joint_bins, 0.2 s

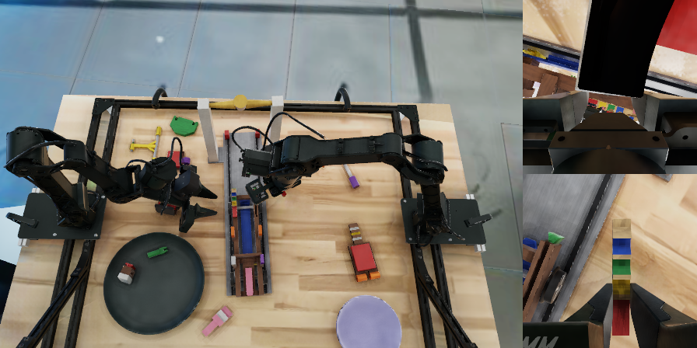R joints -7 115 91 -60 10 51, 78 -64 89, 17 7 -98, 48 -88 2, 11. L joints 20 95 15 49 16 -8, 35 113 49, -8 -87 -49, 96 7 -28, 48. Camera -307 -1 1037, 40 -1 -92, 1 -100 2

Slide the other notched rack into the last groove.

125 149 157 120 132 144 0 128 128 128 128 128 128 153
